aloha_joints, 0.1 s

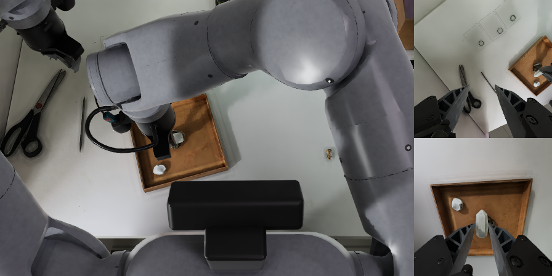R joints -152 109 140 -83 90 50 32, 307 129 34, 2 -10 -100, 98 21 0, 22. L joints 123 74 -83 -94 -114 37 -39, 410 311 138, 0 0 -100, -55 -84 0, 48. Camera -32 -4 856, 38 7 -92, 1 -100 -7
[2.143, 1.284, -1.456, -1.636, -1.984, 0.643, -0.685, 0.58, -2.653, 1.897, 2.452, -1.454, 1.579, 0.878, 0.555, 0.27]

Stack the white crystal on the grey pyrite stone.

[2.143, 1.284, -1.456, -1.636, -1.984, 0.643, -0.685, 0.59, -2.645, 1.905, 2.447, -1.455, 1.586, 0.880, 0.550, 0.43]
